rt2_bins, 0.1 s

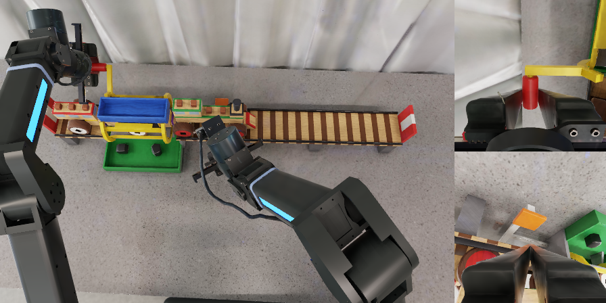R 414 25 85, 52 27 -81, -46 89 0, 0. L 615 322 151, 49 -4 -87, -87 4 -49, 20. Camera 150 3 845, 33 1 -94, -1 -100 -1

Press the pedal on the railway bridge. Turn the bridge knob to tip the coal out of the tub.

0 128 128 128 128 128 128 255 128 128 129 128 127 128 255
